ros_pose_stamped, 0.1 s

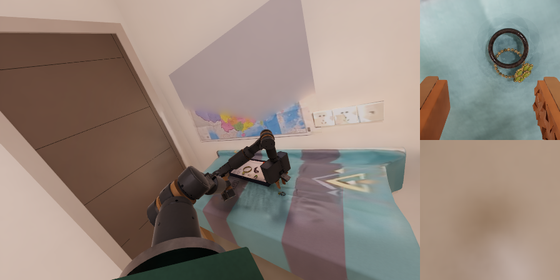R 515 -419 -253, 54 1 -84, -2 -100 -2, 72. L 501 577 60, 1 0 -100, -97 -22 -1, 29. Base. Head 77 37. Camera 200 39 609, 11 94 -31, 90 -23 -38
right_pose: {position: {x: 0.5155, y: -0.4185, z: -0.2529}, orientation: {x: -0.960, y: 0.014, z: -0.280, w: 0.007}}
right_gripper: {position: 0.0720}
left_pose: {position: {x: 0.5008, y: 0.5768, z: 0.0604}, orientation: {x: -0.782, y: 0.623, z: -0.004, w: 0.002}}
left_gripper: {position: 0.0294}
base: {forward: 0.0000, left: 0.0000, turn_left: 0.000}
head: {pan: 1.344, tilt: 0.646}

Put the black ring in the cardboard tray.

right_pose: {position: {x: 0.5154, y: -0.4186, z: -0.2529}, orientation: {x: -0.960, y: 0.014, z: -0.281, w: 0.007}}
left_pose: {position: {x: 0.4954, y: 0.5752, z: 0.0393}, orientation: {x: -0.791, y: 0.611, z: -0.004, w: 0.003}}
left_gripper: {position: 0.0285}
